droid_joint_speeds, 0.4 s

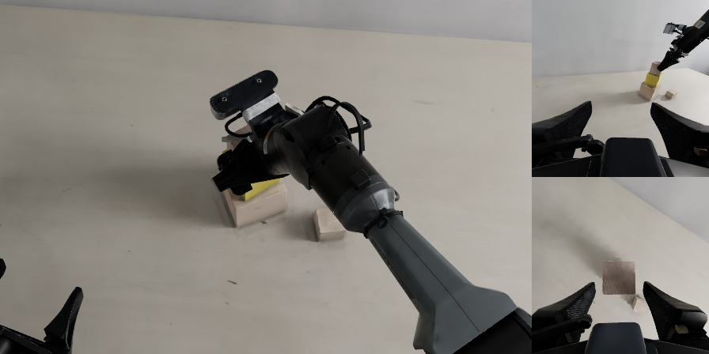R joints 41 113 -100 0 55 0, 386 13 186, 35 28 -89, 62 -78 0, 81. L joints -17 8 -3 1 18 -1, 179 255 195, 94 -22 -27, -23 -97 2, 99. Camera 6 -38 944, 42 5 -91, 11 -99 0

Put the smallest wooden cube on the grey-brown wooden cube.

[-0.07, -0.56, 1.19, -0.31, -0.73, 0.59, 0.18, 0.00, 0.00, 0.00, 0.00, 0.00, 0.00, 0.00]
